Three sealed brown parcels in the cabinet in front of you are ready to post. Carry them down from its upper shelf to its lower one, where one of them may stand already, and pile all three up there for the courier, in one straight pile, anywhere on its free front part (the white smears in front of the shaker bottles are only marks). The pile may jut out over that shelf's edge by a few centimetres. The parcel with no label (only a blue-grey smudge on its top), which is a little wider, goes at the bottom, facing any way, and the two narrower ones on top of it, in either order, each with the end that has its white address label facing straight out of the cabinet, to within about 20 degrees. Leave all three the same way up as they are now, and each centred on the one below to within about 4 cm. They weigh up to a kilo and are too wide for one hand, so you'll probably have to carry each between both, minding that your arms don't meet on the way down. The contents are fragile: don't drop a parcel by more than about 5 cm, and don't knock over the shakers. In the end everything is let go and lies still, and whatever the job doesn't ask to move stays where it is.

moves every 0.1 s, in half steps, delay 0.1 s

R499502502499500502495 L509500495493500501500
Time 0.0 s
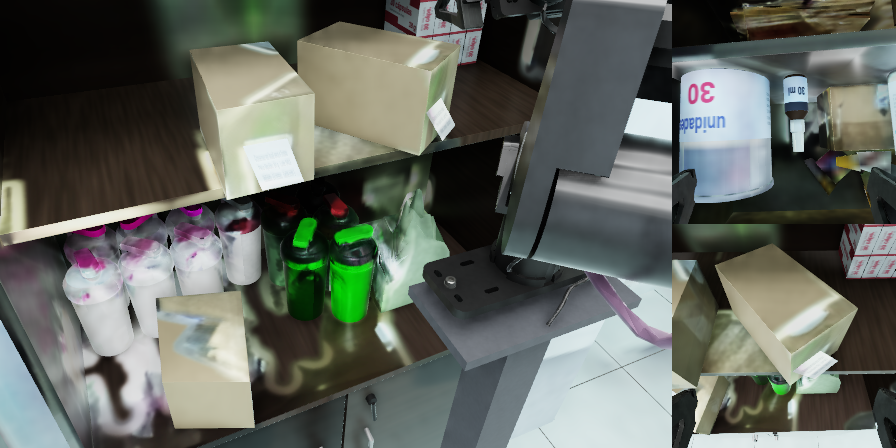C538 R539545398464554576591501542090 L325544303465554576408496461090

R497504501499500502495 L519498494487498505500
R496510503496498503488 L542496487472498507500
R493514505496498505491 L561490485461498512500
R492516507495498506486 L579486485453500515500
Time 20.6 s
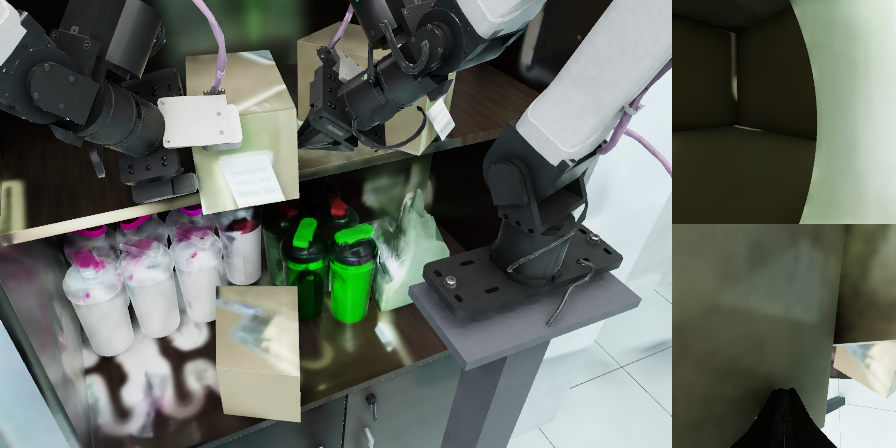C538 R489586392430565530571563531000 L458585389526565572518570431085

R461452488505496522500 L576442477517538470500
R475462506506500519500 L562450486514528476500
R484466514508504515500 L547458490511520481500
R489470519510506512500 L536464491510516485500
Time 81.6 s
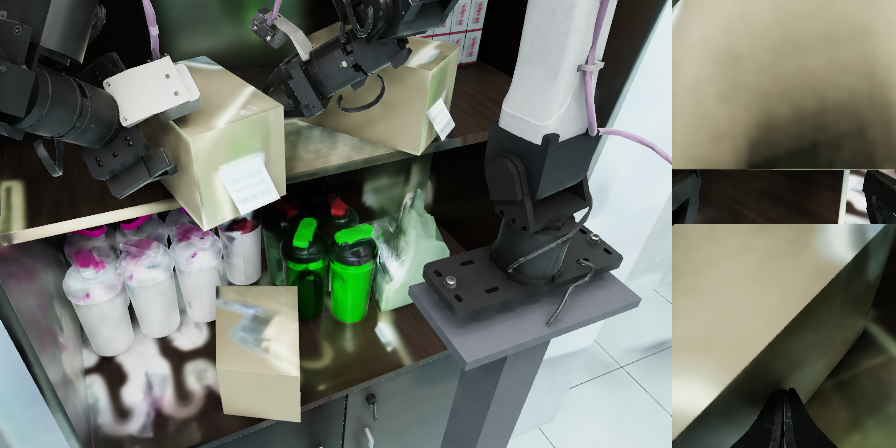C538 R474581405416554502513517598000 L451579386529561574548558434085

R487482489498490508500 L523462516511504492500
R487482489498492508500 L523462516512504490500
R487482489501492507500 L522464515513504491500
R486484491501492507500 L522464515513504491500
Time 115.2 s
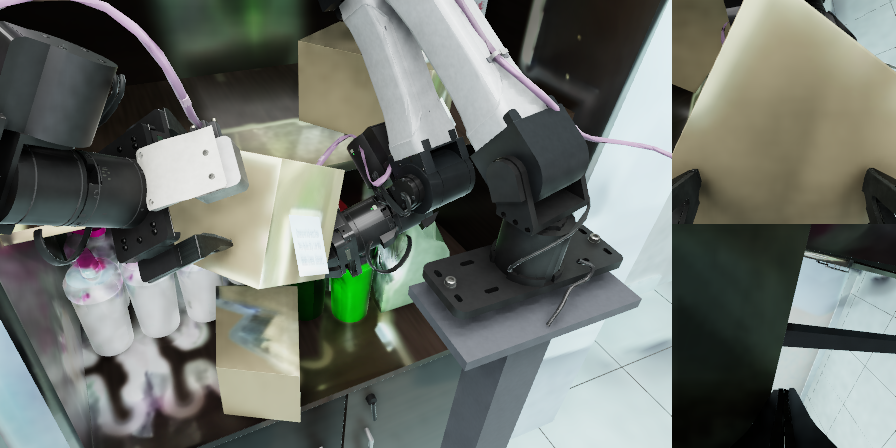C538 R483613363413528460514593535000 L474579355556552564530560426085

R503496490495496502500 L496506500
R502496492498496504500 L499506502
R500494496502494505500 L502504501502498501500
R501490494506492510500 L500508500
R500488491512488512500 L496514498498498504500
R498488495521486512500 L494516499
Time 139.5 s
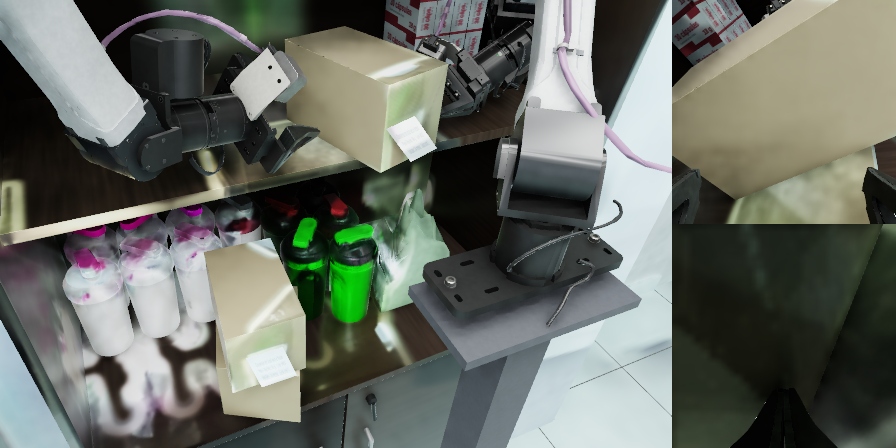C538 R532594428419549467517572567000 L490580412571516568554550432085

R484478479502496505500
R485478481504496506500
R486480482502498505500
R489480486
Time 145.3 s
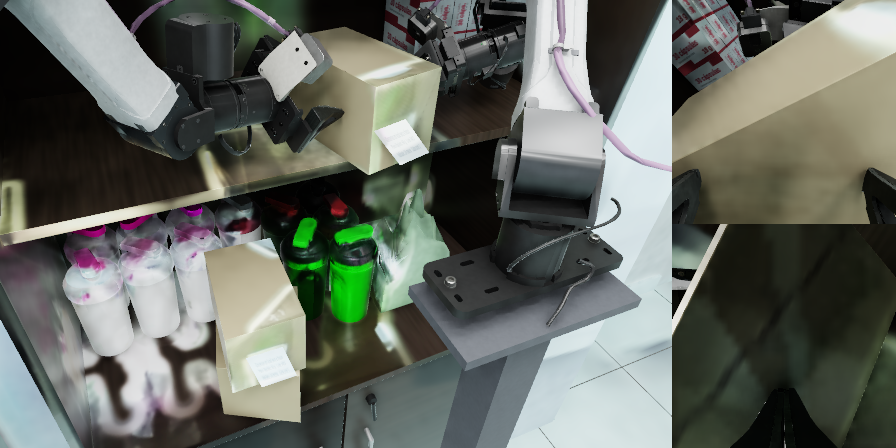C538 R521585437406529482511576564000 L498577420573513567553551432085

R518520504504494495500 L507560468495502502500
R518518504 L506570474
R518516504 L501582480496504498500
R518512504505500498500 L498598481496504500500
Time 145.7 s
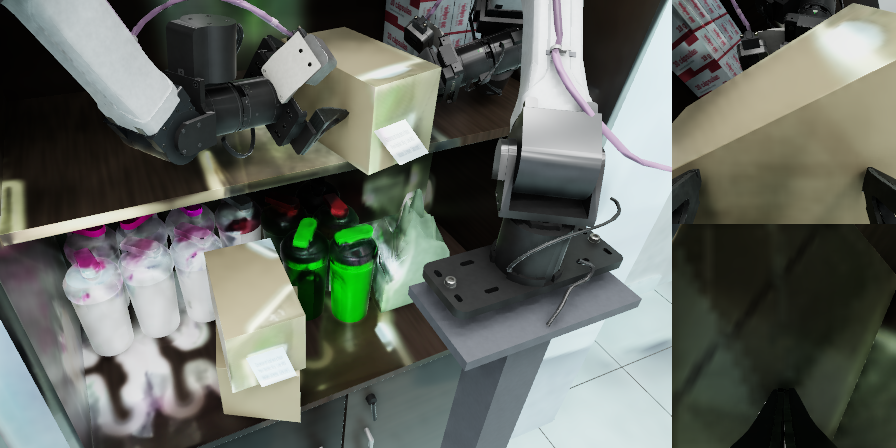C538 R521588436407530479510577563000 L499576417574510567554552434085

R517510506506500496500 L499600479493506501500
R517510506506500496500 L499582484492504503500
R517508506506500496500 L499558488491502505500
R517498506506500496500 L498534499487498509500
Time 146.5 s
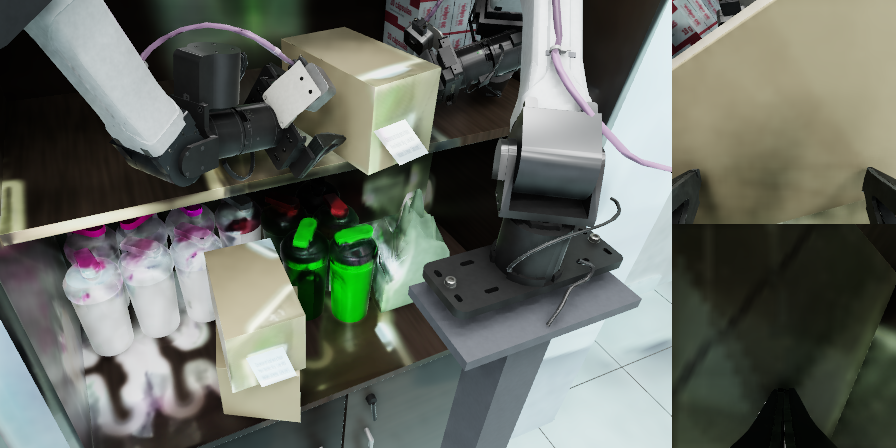C538 R521588436407530479510577563000 L499584418572517567553550431085

R513486504506500496500 L498512499494498508500
R513486504506500496500 L499518497495498506500
R513486504506500496500 L500518496495500506500
R513486504506500496500 L500516496497500505500
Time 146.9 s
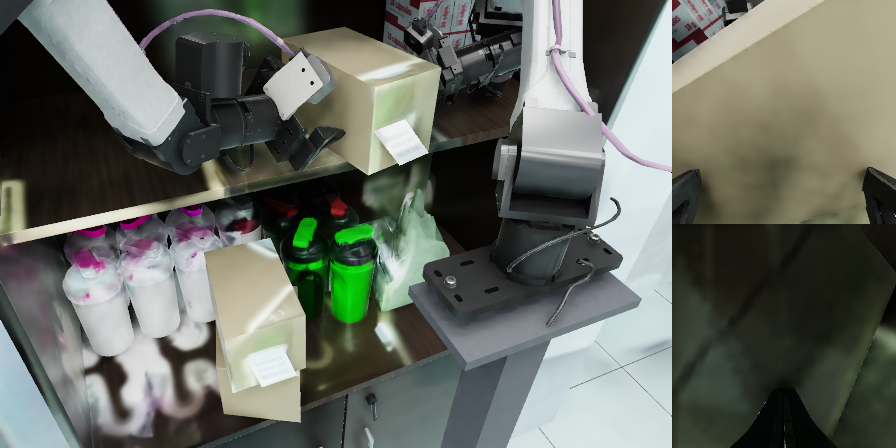C538 R521588436407530479510577563000 L498584418571519568553550431085

R513486504505500498500 L502512496
R513488504 L502508496
R508490506 L502506496
R506490505 L501504498
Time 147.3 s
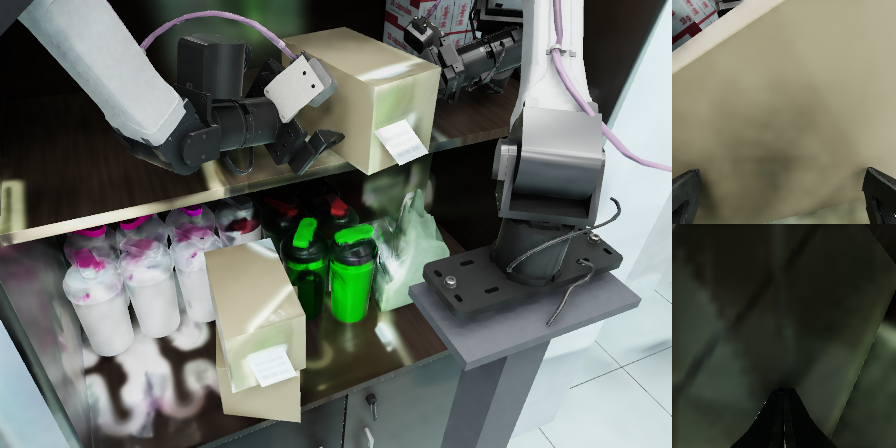C538 R522588436408531478510576564000 L499585418570520568552550431085

R505492507
R502492505
R501494503
R500496500
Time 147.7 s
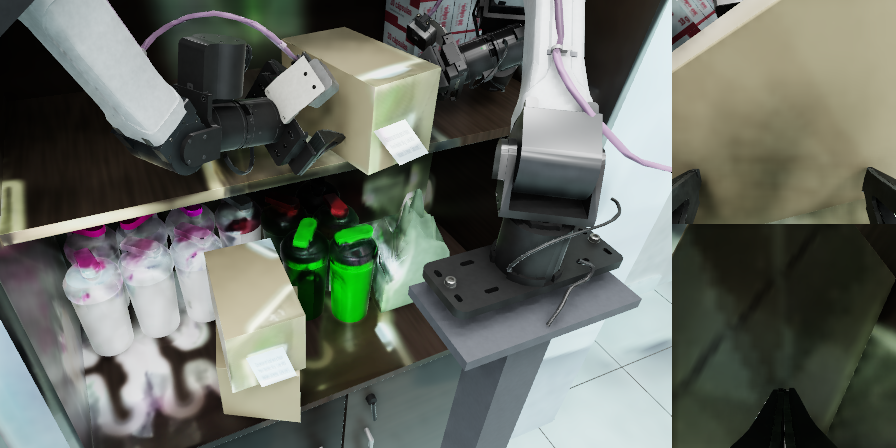C538 R522587437408532479511574566000 L499585418571520568552550431085

hold
R498496499
R498496499
R498496499
R498496499
R498496499
R498496499
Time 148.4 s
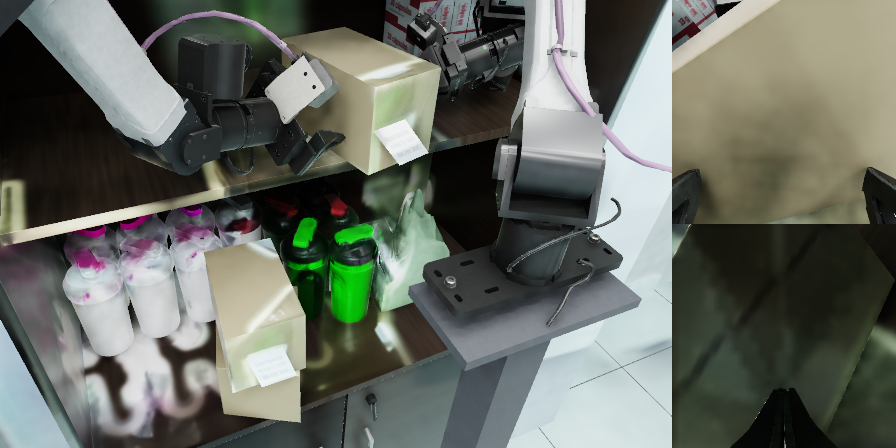C538 R523587437407532479511574566000 L499585418571520568552550431085

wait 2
R499498497
R500498496
R495498493 L496504503
R490498488494496499500 L495506506499500497500
R487498485494498499500 L499504506
R486498484494498499500 L502504505
R486498482494498499500 L505502504502502496500
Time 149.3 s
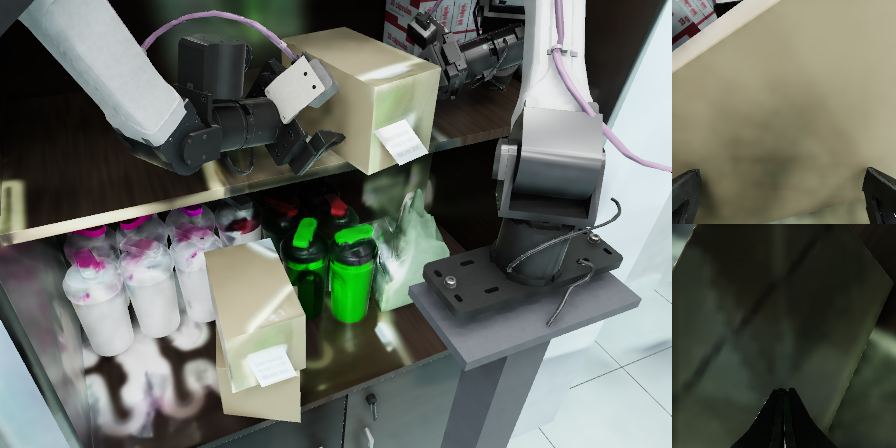C538 R522586437407531480511575566000 L499585418571520568552550431085

R486500484494496499500 L506498505
R486502484494496499500 L509494504503502495500
R486504482491496500500 L512492503504504495500
R487498476488498501500 L512484499509508491500
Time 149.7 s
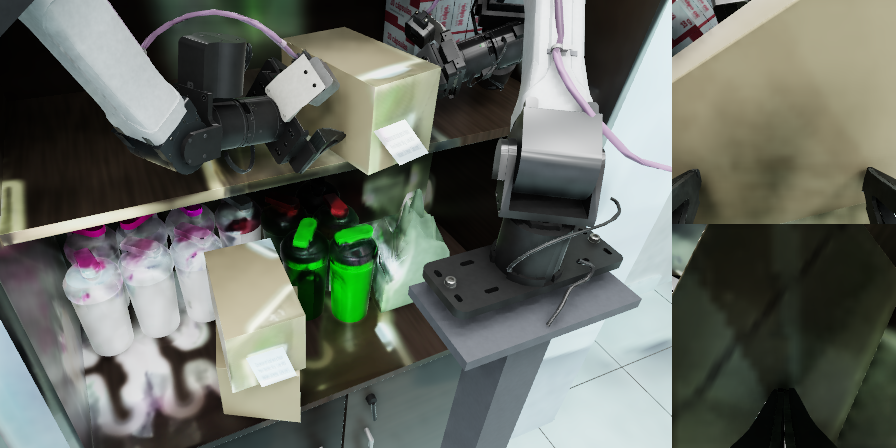C538 R521586436407531479510575565000 L499584418571520568552550431085

R487494472484502501500 L512474497513512486500
R488486461478508505500 L514466489519524478500
R491480451473512505500 L517456479526534470500
R490480448472512507500 L519454476527536468500
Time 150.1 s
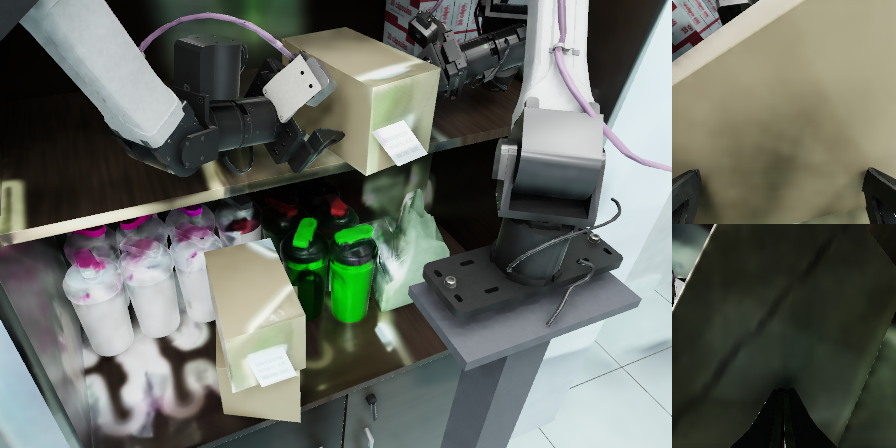C538 R522584434406528484512577563000 L498584418575515564550551430085

R487484454476508504500 L519452476524532469500
R485490462479504503500 L519452478520528472500
R485496466481502502500 L522452477519526474500
R485500472486502502500 L522452482518522477500
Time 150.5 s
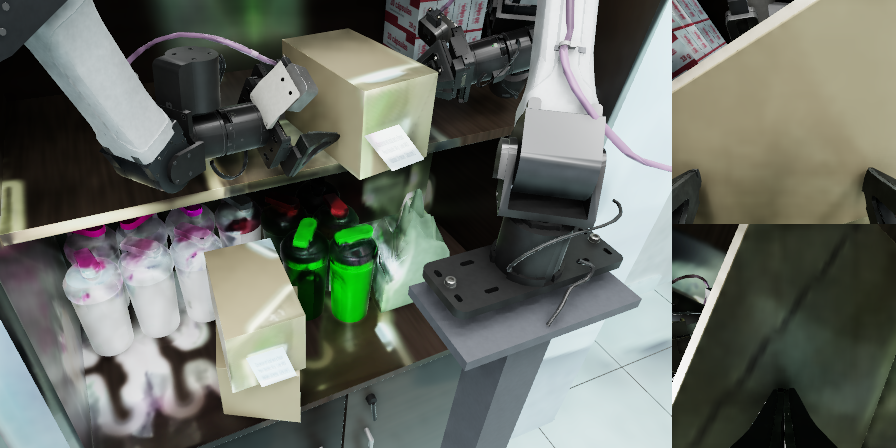C538 R523581429404525487514583555000 L497583416583504556547550427085

R486498473488502501500 L524452483518520477500
R487498472488502501500 L524452483518520477500
R487502476493500501500 L525454485516518481500
R485506480496496500500 L524456487514514485500
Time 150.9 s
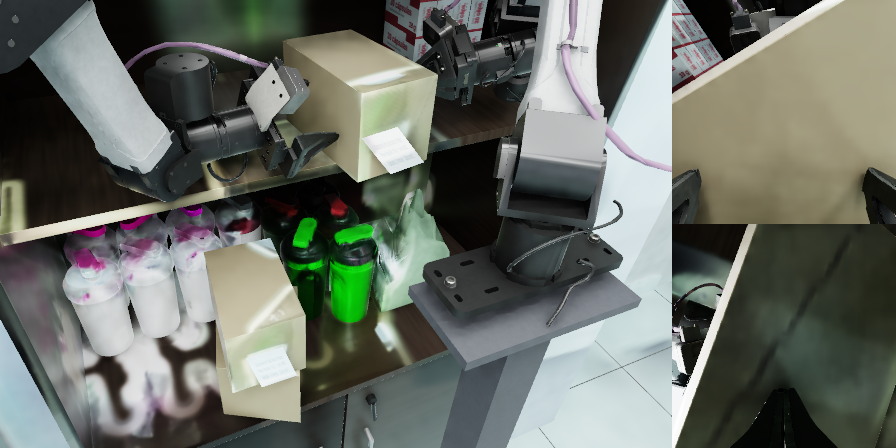C538 R523579427403522490515586550000 L497583415586498551546549426085

R484510483496494498500 L523458489513512486500
R483510485496494498500 L522460491512510488500
R483510485496494498500 L522462491512508488500
R483510485498494499500 L522464491512508490500
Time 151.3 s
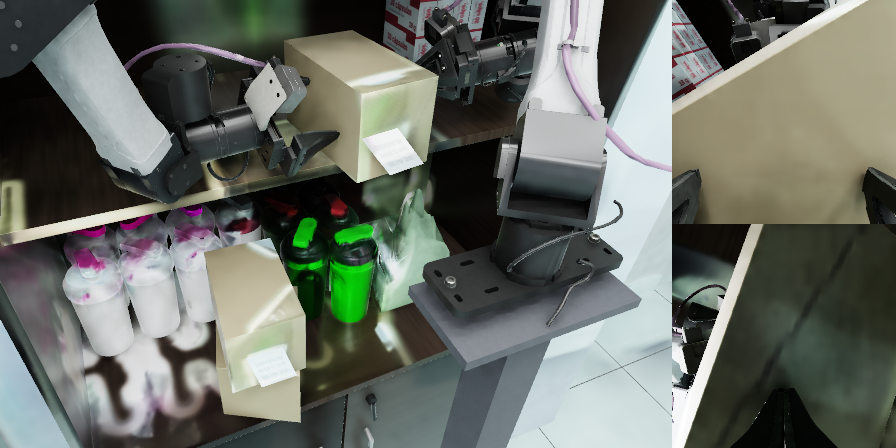C538 R523579427403522491515586549000 L498582415587496550545549425085

R485510486499494497500 L521466493512508490500
R485512486499494497500 L521464493511506492500
R485512486499492497500 L521464493511506492500
R485512486501492498500 L523466493511506492500
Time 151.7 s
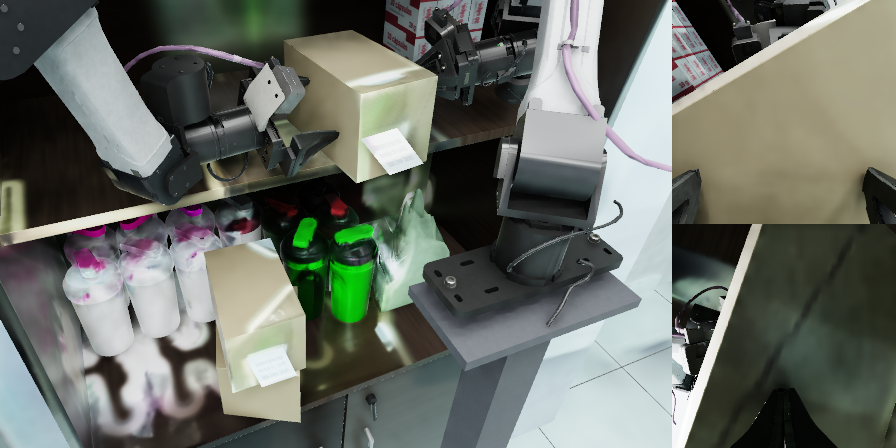C538 R523579427403522491515586548000 L497582414587495549545549425085

R485512486501492498500 L523466493511506492500
R485512486499492497500 L523466493511506492500
R485512486499492497500 L523466493511506492500
R485512486501492498500 L523464493511506492500
R500500500500500500500 L500500500500500500500
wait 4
R497518501502500496500
R495536502 L501500498
R493554505504500493500
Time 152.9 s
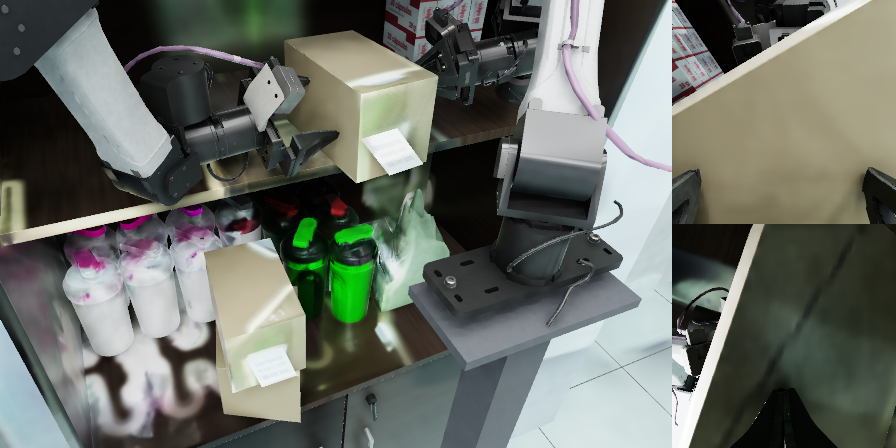C538 R523579427403521491515587546000 L497582414587495549545549425085

R492570507507500490500 L502500496500502500500
R490568506510500489500
R489564504514496489500
R486556497512492488500 L504498495
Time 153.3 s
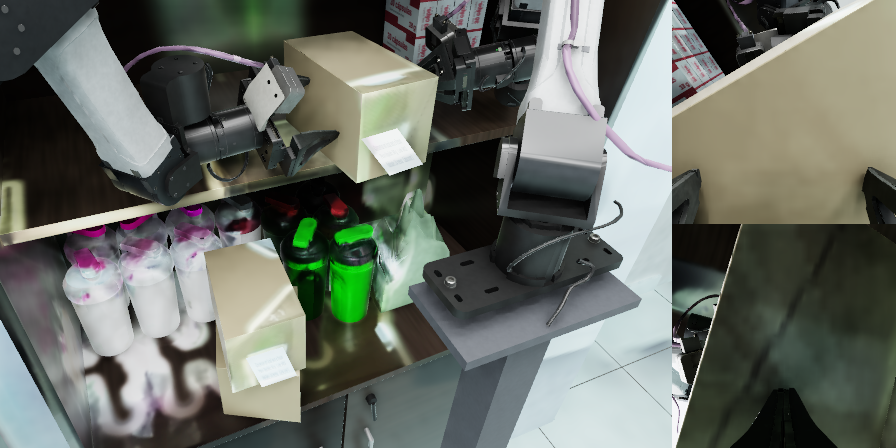C538 R523582428402521495517589543000 L497581414587494549545549425085

R485550490510490489500 L507496495500504500500
R481546484507486490500 L511496492
R477544478504484491500 L515494492503506499500
R475528474501484494500 L514486489504506497500
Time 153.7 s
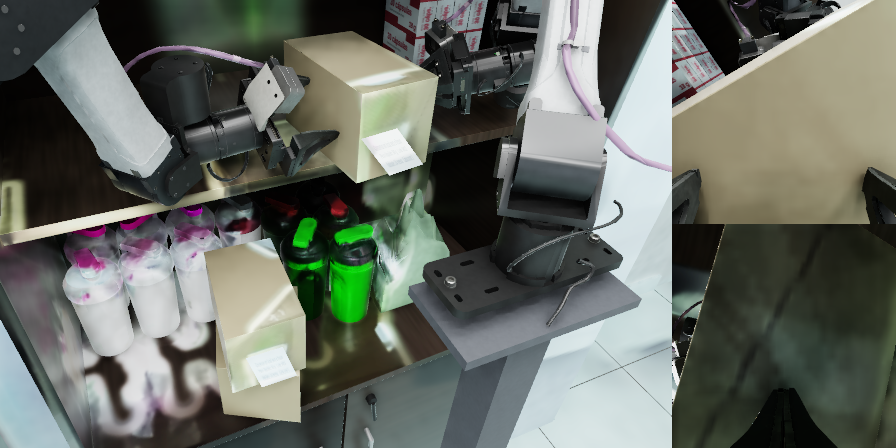C538 R523582428402521495517589542000 L497581414587494549545549425085

R474516472495484496500 L516480486507508495500
R474514472495484496500 L516478486507508495500
R474504476497484496500 L514472485511508492500
R475492479499486497500 L515464483512508488500
R476488481501486498500 L515462483515508487500
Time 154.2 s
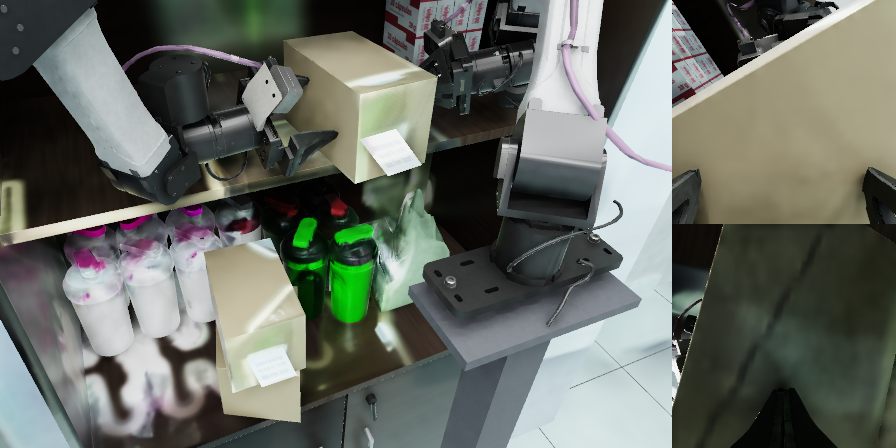C538 R522582428403521494517590541000 L497581414588494548544549425085

R477484484502488501500 L515458483515508487500
R478492485503488499500 L518464482512508490500
R480502486503490499500 L517470484508506493500
R480508486504490497500 L519474485508506493500
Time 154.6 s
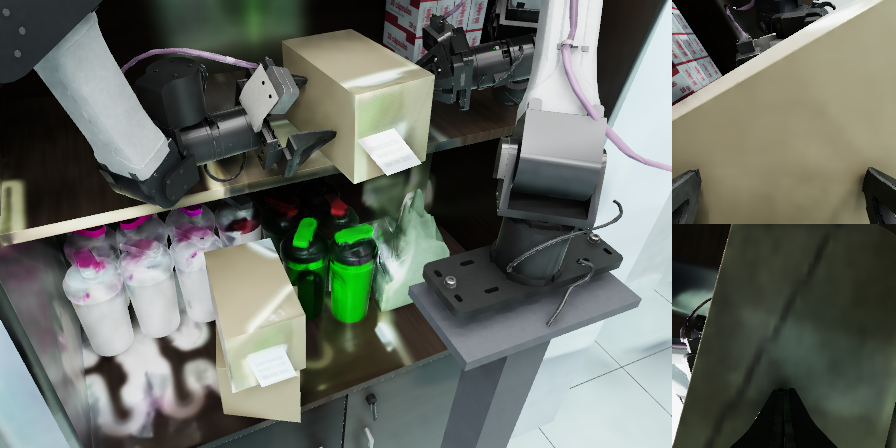C538 R522580427402521493516590540000 L497581414588492547545549425085

R481510489504490497500 L519476485508506493500
R481510489505490498500 L519474485508506493500
R481510489505490498500 L519474485508506493500
R481510489505490498500 L519476485508506493500
R481510489504490497500 L519476485510506494500
R481510489504490497500 L519474485510506494500
R481510489504490497500 L519476485509506495500
R481510489504490497500 L519476485510506494500
R481510489504490497500 L519476485509506495500
R481510489504490497500 L519476485509506495500
R481510489504490497500 L519476485509506495500
R481510489504490497500 L519476485510506494500
R481510489504490497500 L519476485510506494500
R491520500511492501500 L515488492503506499500
R499528511515496505500 L512498499498508504500
R515544501519496498500 L508496502499508502500
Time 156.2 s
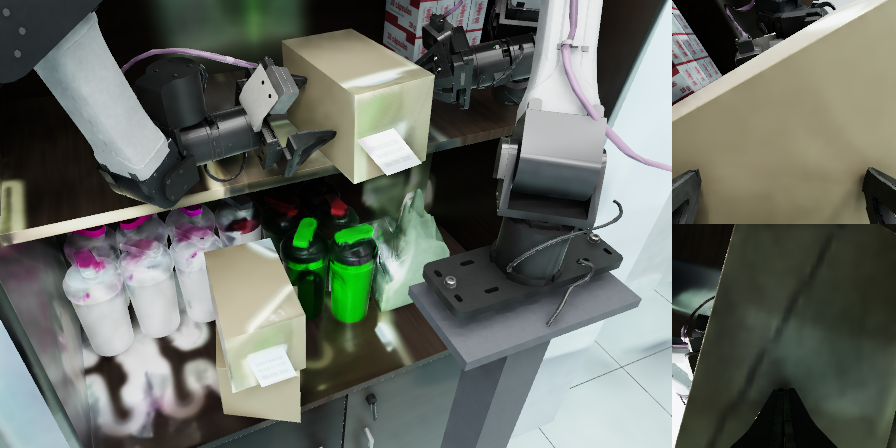C538 R522579427402520492515590542000 L497581414588492547544548425085

R528562487520498492500 L505496507
R536566471523502489500 L502498505
R540572464529502485500 L503498504
R522558455525494485500 L516502494498506504500
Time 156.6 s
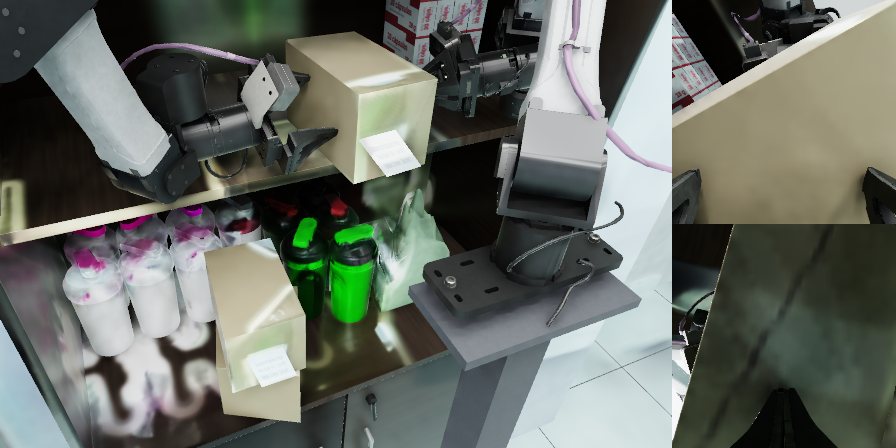C538 R525583423402519496515591539000 L497580414589492545543549424085

R503542453520484487500 L530504484496512503500
R499534457514480489500 L540506477495518506500
R501534452509480491500 L551510474494524508500
R508534448506482492500 L560516469491532514500
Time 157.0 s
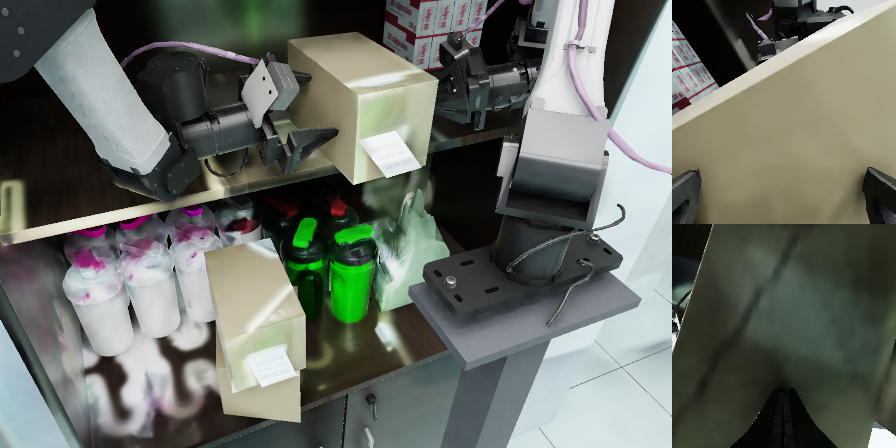C538 R527584420402519498516589543000 L498580414590493542540549422085

R514534444505484494500 L569524464489540517500
R514532444506486496500 L569528463487546522500
R512532444506488496500 L570534461487552527500
R504532446508490497500 L565540458487552531500
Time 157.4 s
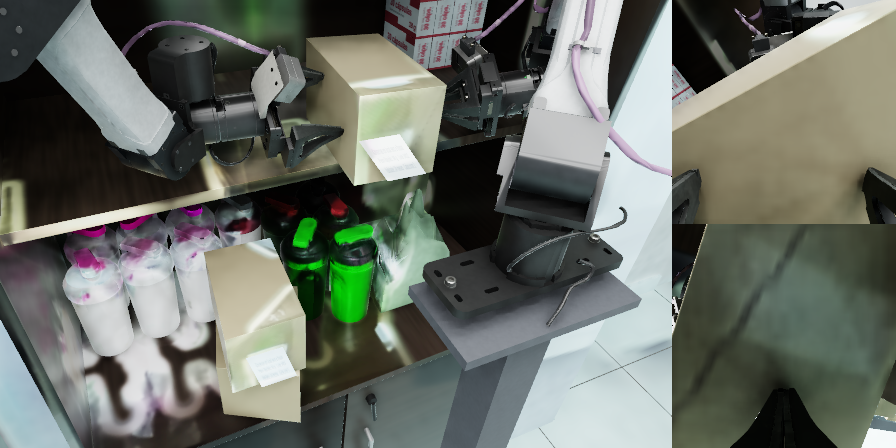C538 R531584417402519500517588544000 L502580415596501529525549416085

R496532449508492497500 L559548456485552535500
R489530454509492495500 L556548454487546540500
R486528460511492496500 L554550453487540545500
R485528466513494495500 L556544445488538543500
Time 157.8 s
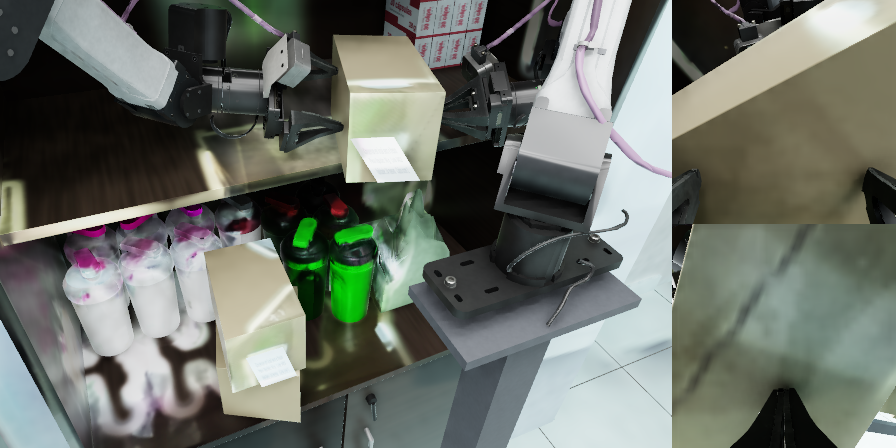C538 R532585412401517503516589543000 L504579419597519513502550414085

R484528470513494495500 L559538438489538541500
R485528472512494495500 L553528450493528528500
R486528478512492493500 L549520459497522516500
R488528483512490493500 L548516461498516508500
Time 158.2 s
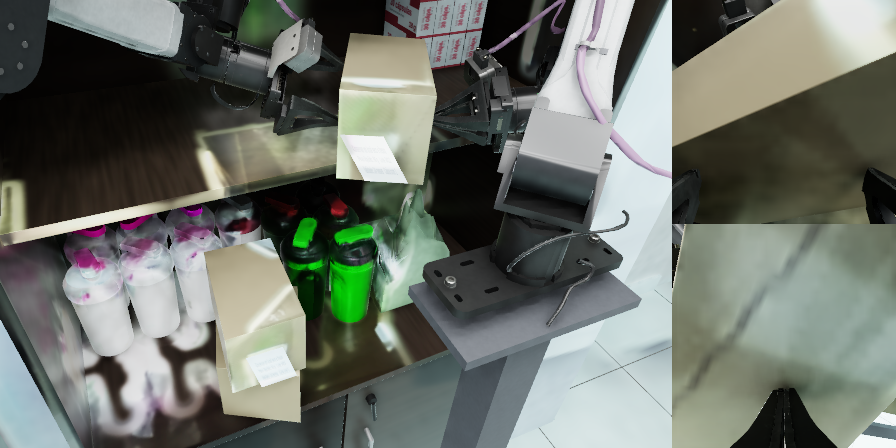C538 R532585410401515505516589542000 L504579420595531508491550414085

R491530487513490491500 L540516468496512505500
R493530488513490491500 L534516472496508505500
R494530486513490491500 L528516478496506505500
R494530486513490491500 L527516477496506503500
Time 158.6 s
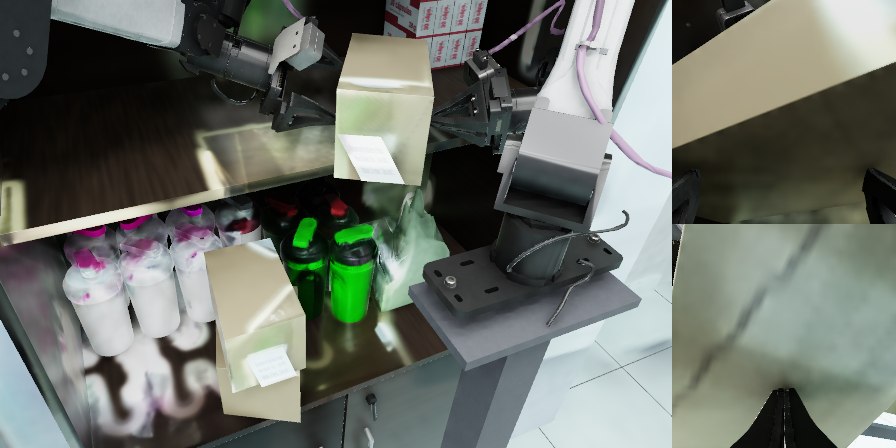C538 R531585410401515506516589542000 L504579421594534508489549414085

R494530486513490491500 L523516480496504503500
R494530486513490491500 L519516485
R495530488513490491500 L515514487496502503500
R495530488513490491500 L511514492
R496530489513490491500 L507514495496500503500
R496530489513490491500 L507514495
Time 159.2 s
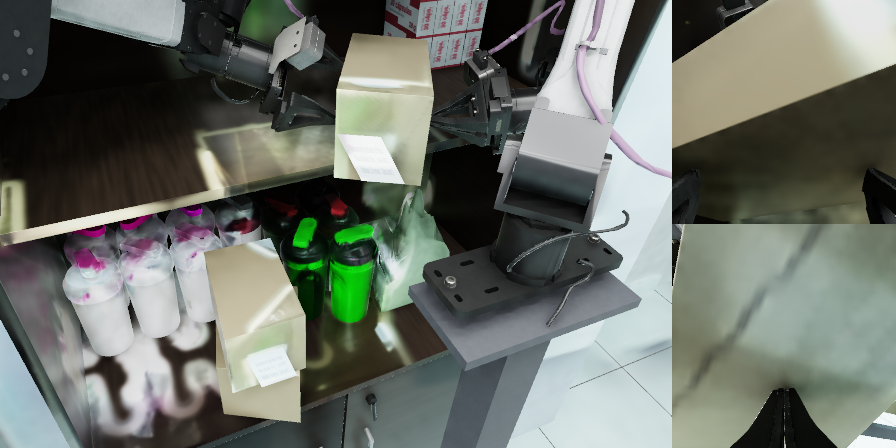C538 R531585410401515506516589542000 L504579421594534508489549414085

R497530492513490491500 L510514494
R497530492513490491500 L510512494
R497530492513490491500 L508514493
R497528492513492491500 L508512493
R497528492512492493500 L508512493
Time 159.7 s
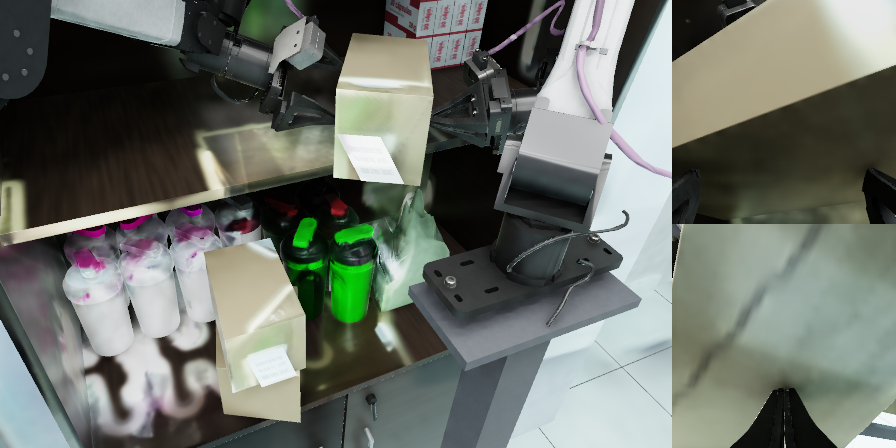C538 R531585409401516504517589543000 L504579421594534508490549414085

R497522496510494494500 L510512494
R498520499509496495500 L508512493
R498518499506496496500 L508512493
R498516499506498496500 L509512491
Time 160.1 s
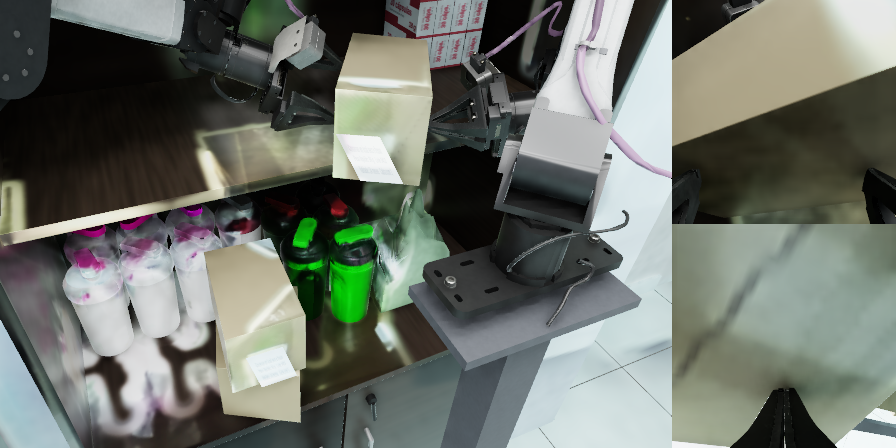C538 R531586408402517503517588545000 L504579421593535508490549413085

R500516500506498496500 L508512493
R500516500506498496500 L508510493
R500516500506498496500 L508512493
R500516500506498496500 L508510493
R500516500506498496500 L508510493
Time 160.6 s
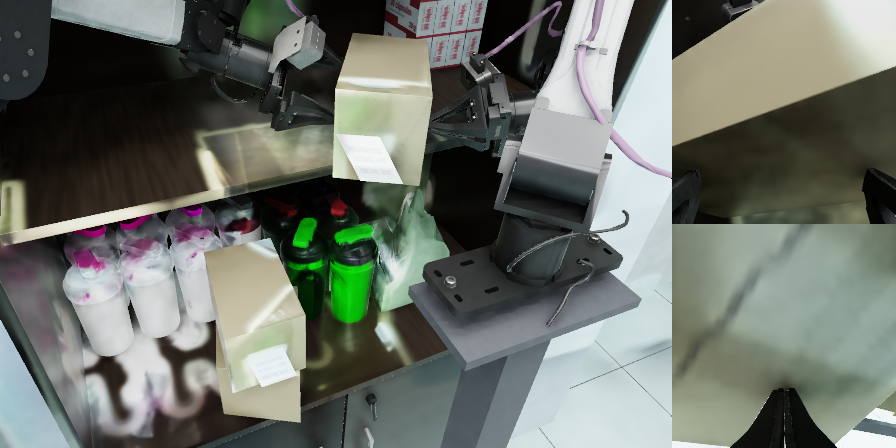C538 R531586408402517503517588545000 L504579421593535508490549413085

R500516500506498496500 L508510493
R500516500506498496500 L508510493
R500516500506498496500 L508510493
R500516500506498496500 L508510493
R512518497506498496500 L495514496500498504500
R526520497506498496500 L485516499501496507500
R534534503511502492500 L480520504504490515500
R539546517513512491500 L476522508507486523500
R544558528516520490500 L471512515510480529500
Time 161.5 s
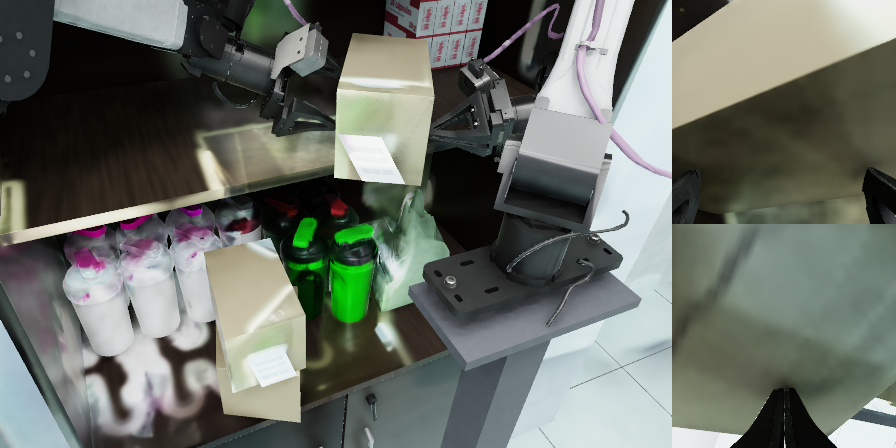C538 R532589406402520498517586547000 L505583421591539511489549413085

R546570534519526489500 L466500519513478533500
R539558530513524491500 L464488514510482525500
R530552535512524493500 L462474519514480527500
R522546542510526494500 L459470520515478529500
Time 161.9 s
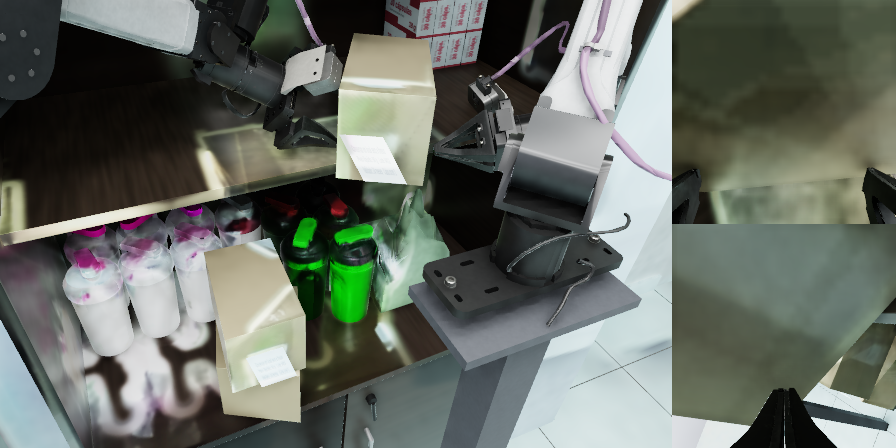C538 R536596407403524505523583551000 L505588421584550519489551415085

R515544547509526495500 L462468519514478531500
R513538551510526498500 L465468516513478528500
R513532551512524499500 L467468513510480525500
R513524546511522501500 L464470514508484520500
